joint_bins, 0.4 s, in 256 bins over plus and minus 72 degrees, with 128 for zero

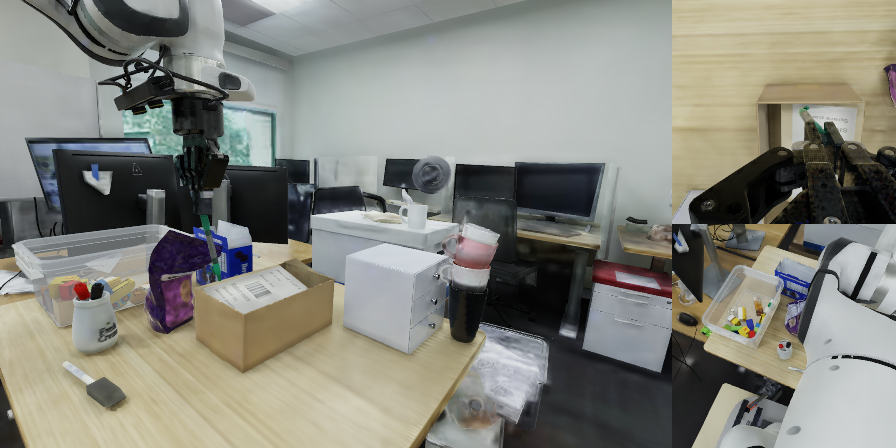R joints 1 -17 -13 -130 -8 113 -3, 446 -121 281, -3 -6 -100, 10 99 -6, 10. Camera 138 -597 360, 81 56 -19, 57 -82 3

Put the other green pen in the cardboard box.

126 139 123 135 134 134 117 0
